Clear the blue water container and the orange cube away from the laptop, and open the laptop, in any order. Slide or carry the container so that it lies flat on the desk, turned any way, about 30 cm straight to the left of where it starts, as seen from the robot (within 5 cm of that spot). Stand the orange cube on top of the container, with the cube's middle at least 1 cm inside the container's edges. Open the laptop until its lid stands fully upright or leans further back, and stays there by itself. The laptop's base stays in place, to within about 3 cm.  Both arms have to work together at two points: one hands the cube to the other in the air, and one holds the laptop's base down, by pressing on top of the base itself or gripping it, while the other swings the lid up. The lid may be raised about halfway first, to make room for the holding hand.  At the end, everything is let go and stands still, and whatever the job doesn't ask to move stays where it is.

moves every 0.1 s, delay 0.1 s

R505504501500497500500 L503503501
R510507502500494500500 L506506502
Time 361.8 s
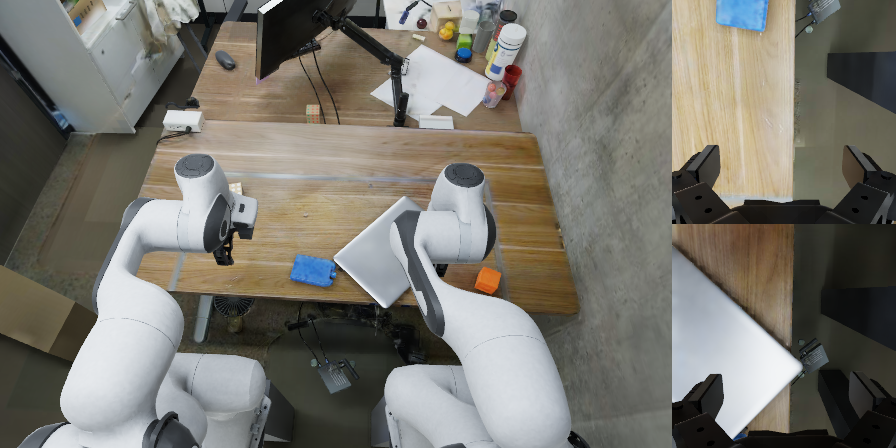C560 R555731358503600497497498400085e551646241 L430730366498600501493501400084e426646247

R522516505500487500500 L515515505
R533524508500482500500 L523524508
R532525507499485500500 L523524507
R535529507499484500500 L528531508
R537531508499481500500 L531536510498498499500
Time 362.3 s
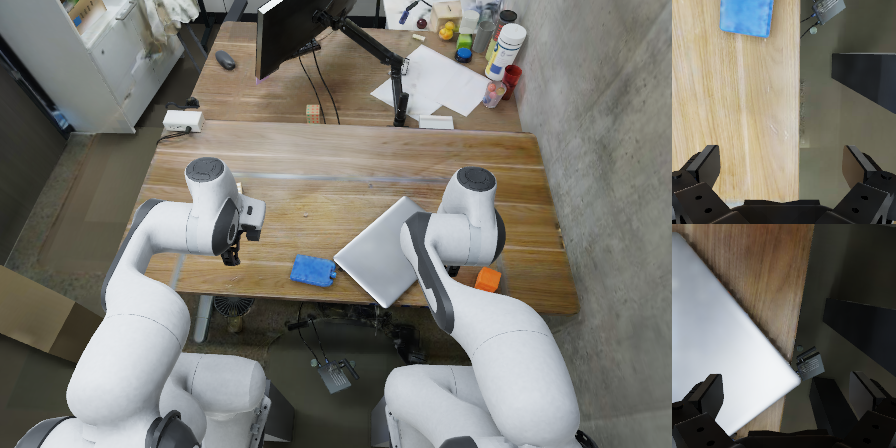C560 R563735360502600499514499401085e553645244 L435734367497600503492503400084e427645249

R533528507499483499500 L528533509498498499500
R536530507498482499500 L531536509497498499500
R538532508498480499500 L533537510498498498500
R533528507499482499500 L529533509498498498500
R536530507499481499500 L531535509498498499500
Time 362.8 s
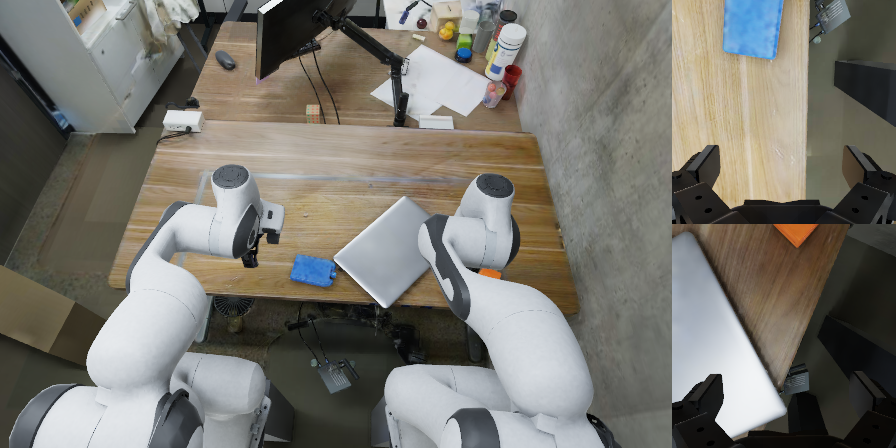C560 R574743363501600500536500407085e556642250 L445744370498600503492502400084e427642257

R538532507499480499500 L532537510498498499500
R533528506499482499500 L529533508498498499500
R536530506498481499500 L531536508498498499500
R538532507498480499500 L533537509498498498500
R534527507498482499500 L530532509498498498500
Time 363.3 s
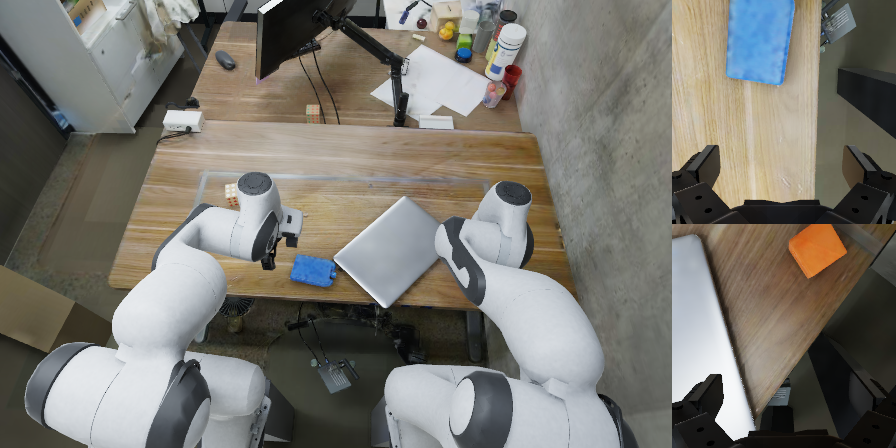C560 R586752364500600501557501418085e559640259 L455754373498600503493502400084e429639268

R537528509498481499500 L532535509497498498500
R539529511498479498500 L534536511497498499500
R534525511498482498500 L531531511498498499500
R535528511498481498500 L534534512498498499500
R535528512498480498500 L534534512498498499500
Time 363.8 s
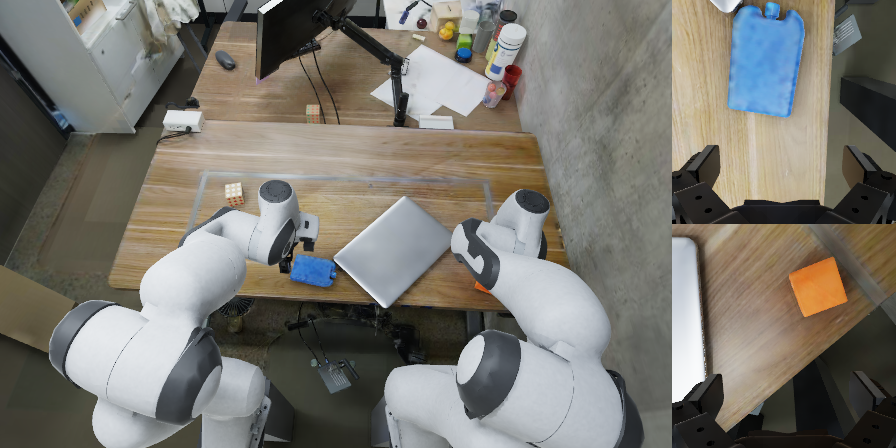C560 R598760366500600501574501433085e562638269 L464764375499600502493502400084e432637280

R531526511498482499500 L530532512498498499500
R529525511498484499500 L527529511498498499500
R524522511498486500500 L522525510
R520520510499488501500 L518522509
R516518509499490501500 L515519507
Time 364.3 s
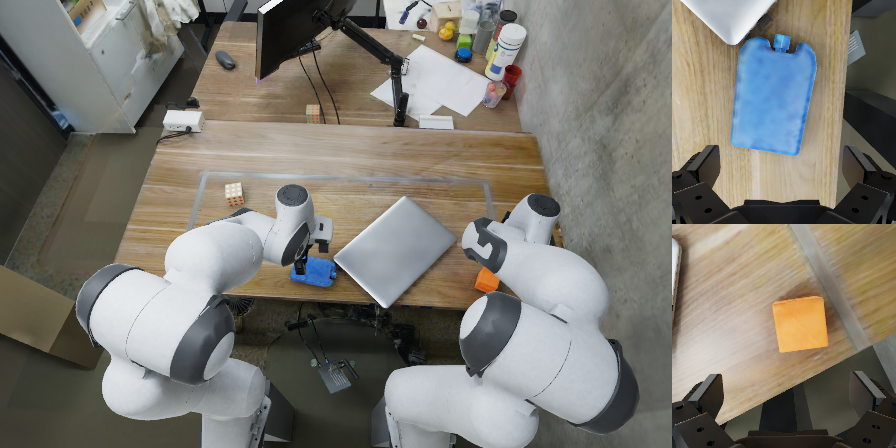C560 R608767368501600500586499449085e564638280 L473772378501600501495501400084e435638292

R514515508499492500500 L514516506
R511513507499494500500 L512514505
R509512507500495501500 L511512505
R509511506500495501500 L510512504
R510511506500495501500 L510512504
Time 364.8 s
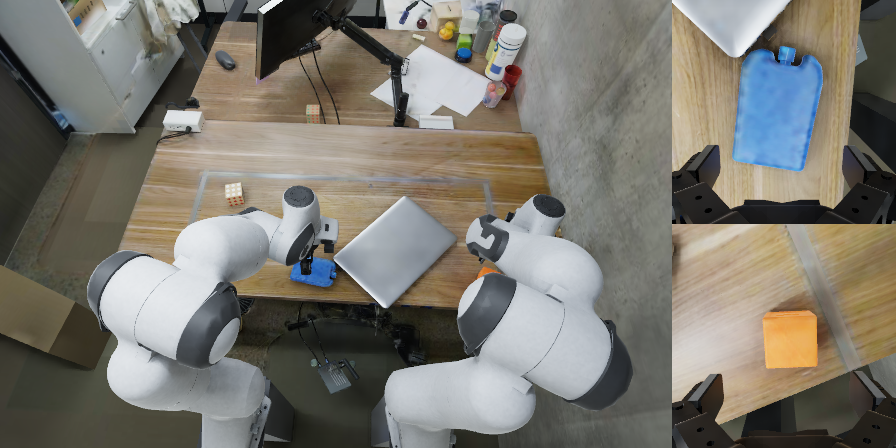C560 R612770369501600501590500456085e564638286 L475775379500600501495501400084e436639296

R510511505499495500500 L510513504
R508510505499496500500 L509512504
R505509505 L508511503
R503508504 L506509503
R502507504 L506508503
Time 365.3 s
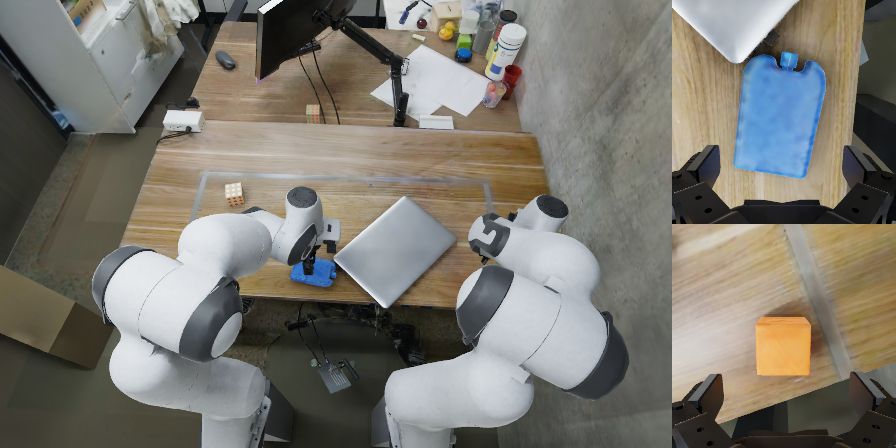C560 R614772369501600500592499460085e564639289 L477777379500600500495500400084e437639299

R502506503 L505507502
R503505503 L505507502
R502504502 L505507502
R501502501 L504506501
L502503501
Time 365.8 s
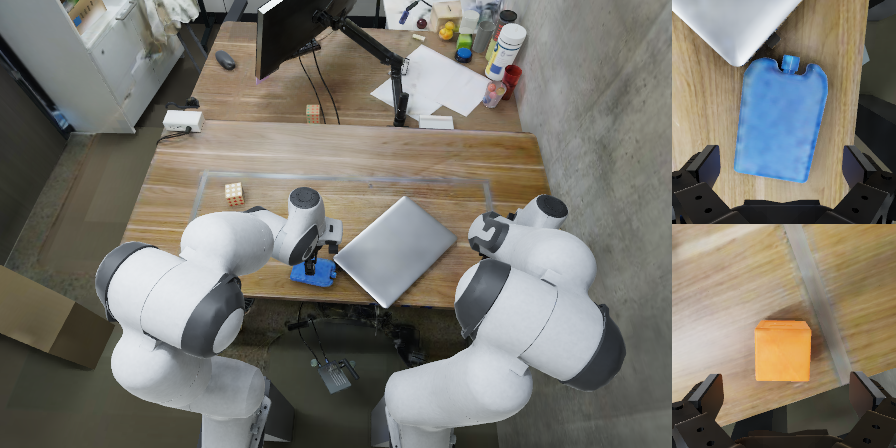C560 R615773370501600500592499461085e564639291 L478778380500600500496500400084e437639300

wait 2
L498498500
L498498500
L498498499
L498498499
L498498499
L498498499
L498498499
L498498499
L498498499
L498498499
L498498499
L498498499
L498498499
L498499499
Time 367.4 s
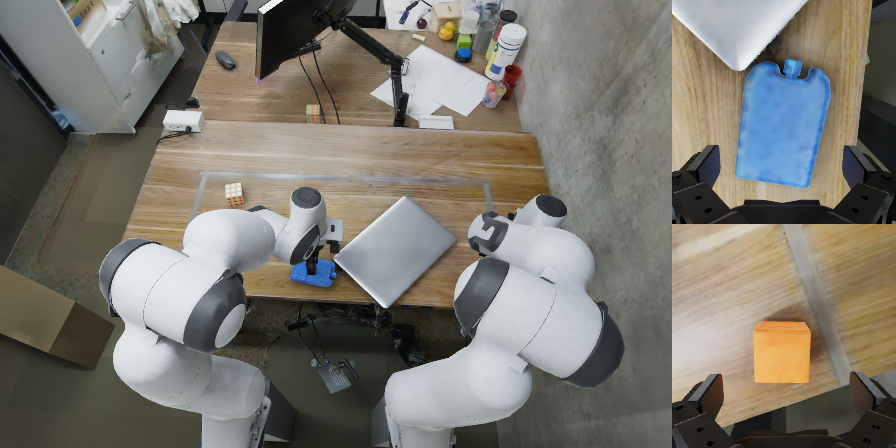C560 R615773370501600500592499461085e564639292 L479778380500600500496500400084e437640302

L498500498
L498501498
L498501498
R500501498 L498501498
R500501498 L499500499
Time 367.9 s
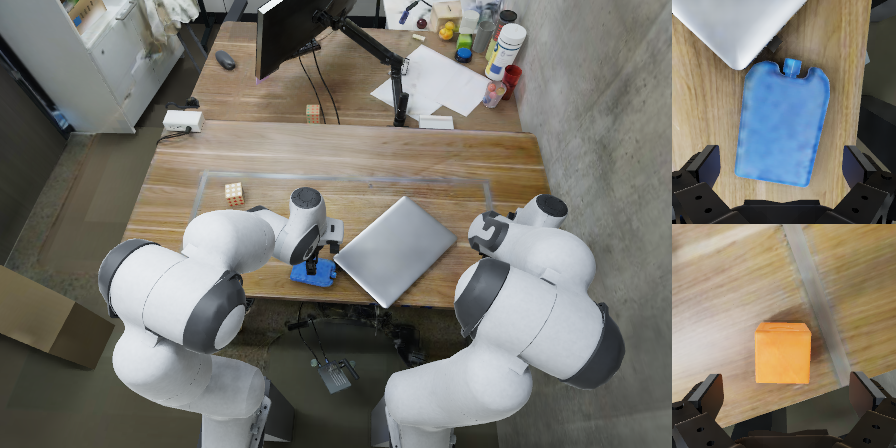C560 R615773371501600500592499461085e564639292 L478779380500600500496500400084e437640301

R500501498
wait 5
L499505500
L498510501
L496521502499500500460
L495529503499500500460
L498529504500500499460
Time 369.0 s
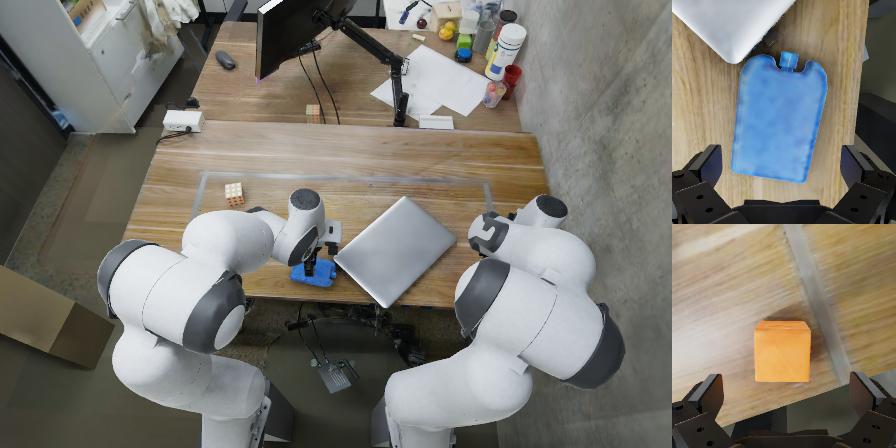C560 R615773370500600500592500461085e564639292 L476780379498600500495500400067e437640302

L500532505499500499467
L502531506499500498482
L503529507500500498493
L504524507
L504522506
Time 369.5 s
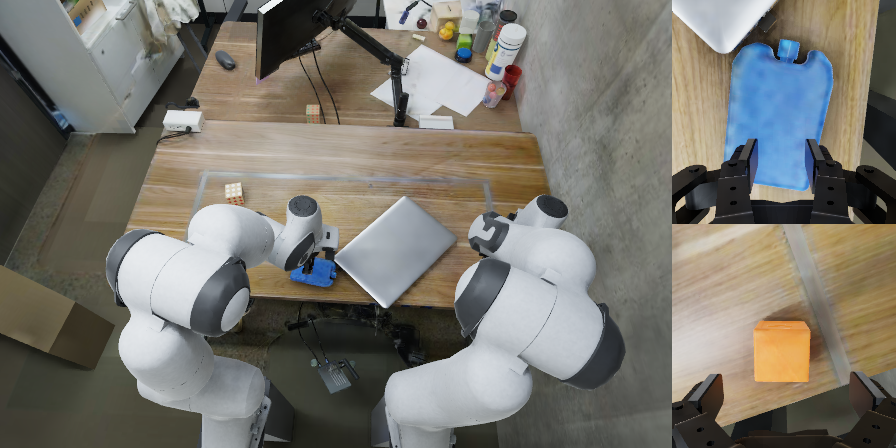C560 R615773370500600500592500461085e564639292 L474787379499600500495500400034e438642308

L505520505
L505519506
L505519505
L505519505
L506519505
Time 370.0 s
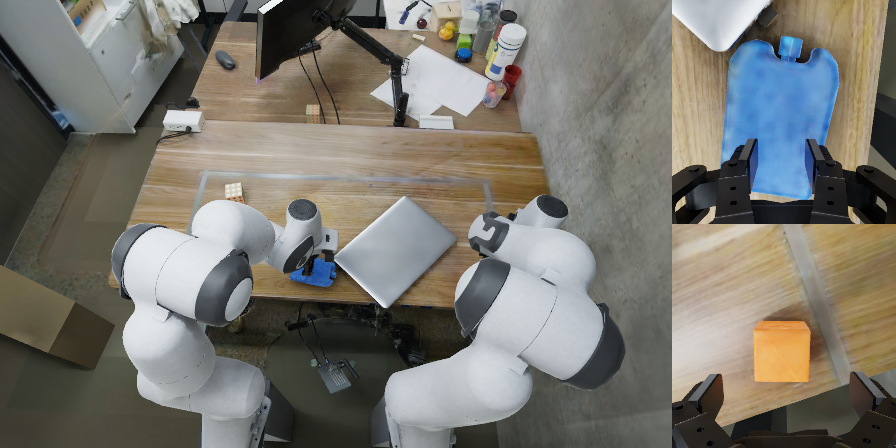C560 R615773370500600500592500461085e564639292 L474791379499600500495500400034e438643311

L506517505
L506515505
L507512505
L507511506
L506510505
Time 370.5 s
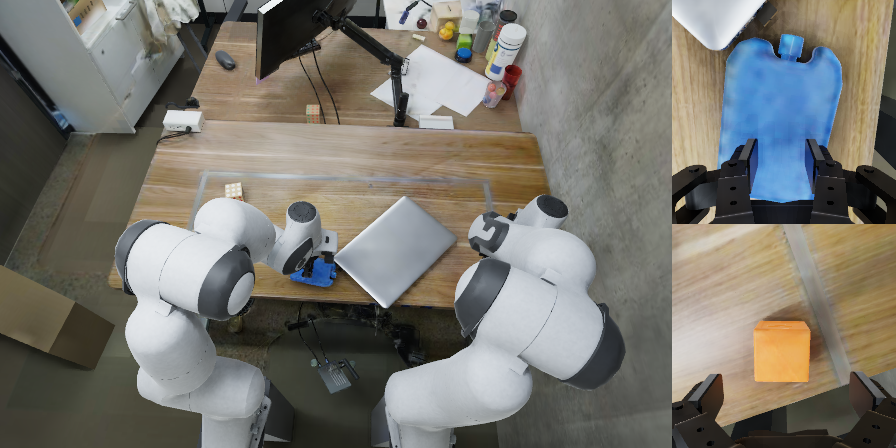C560 R615773370500600500592500461085e564639292 L474793379499600501495501400034e438644314

L505507505
L504504504
L503501503
L502499502
L501497500
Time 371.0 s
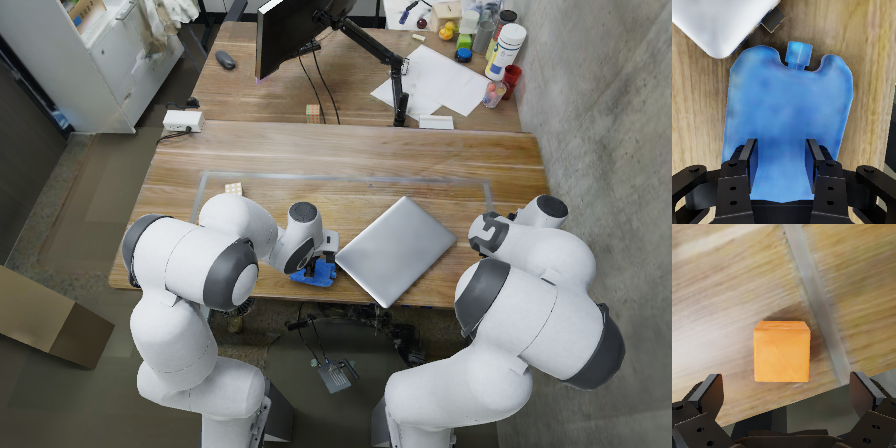C560 R615773370500600500592500461085e564639292 L476796381500600500495500400034e439645317

L500497499
L499498498
L498498498
L498498498
L498498498
L498498498
L498498498
L498498498
L499498498
L499498498
L499498498
L499498498
L499498498
L499498498
L499498499
hold
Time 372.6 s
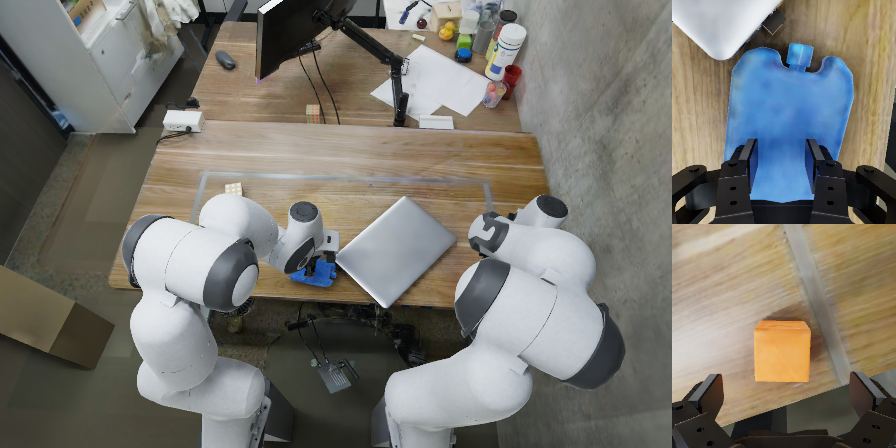C560 R615773370500600500592500461085e564639292 L476795380500600500495500400034e439645317

L500501499
L500502500
L501503500
L501502500
L501502501
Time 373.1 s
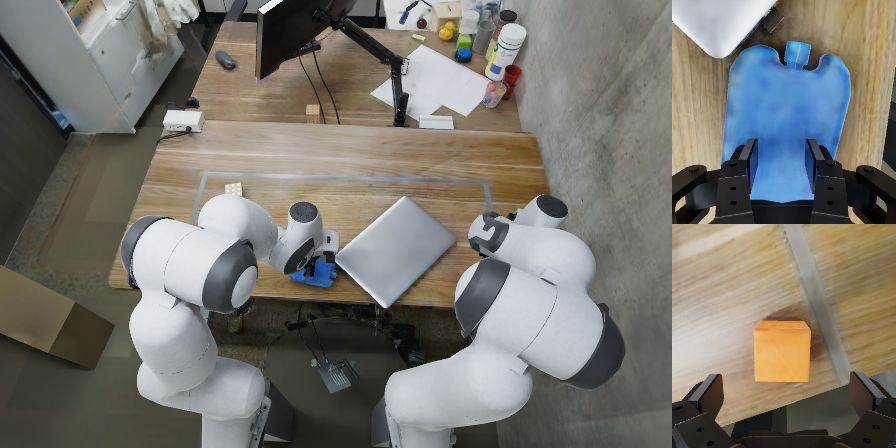C560 R615773370500600500592500461085e564639292 L475795380500600500495500400034e439645316

L501502501
L501502501
L501502501
L500516501
L498518501
L492520501
L486519502
L486517502e497507516
L481517502
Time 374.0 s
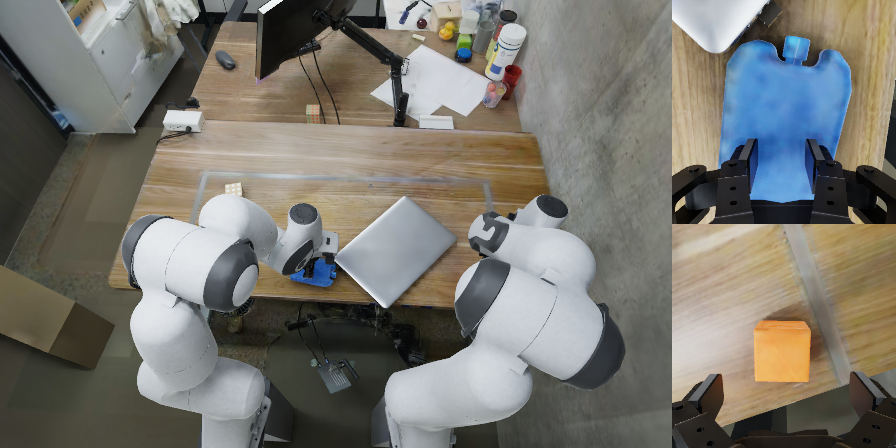C560 R615773370500600500592500461085e564639292 L474796380499600501495501400034e439645317

L477515501
L475515500
L473516499
L475517498
L475519496497502500500
